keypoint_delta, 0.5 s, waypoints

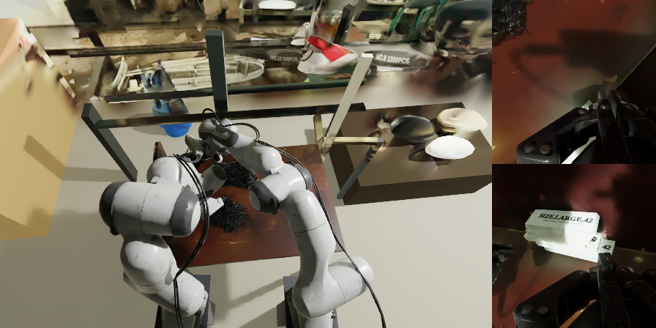R -300 1159 620, -71 49 -51, -46 24 86, 2. L -287 1190 449, -57 81 -15, -52 -50 -69, 7. Camera 1247, 1 86 51, 100 -1 0

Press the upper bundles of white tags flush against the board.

R469517492496501507500499499 L517516470452453514461472498
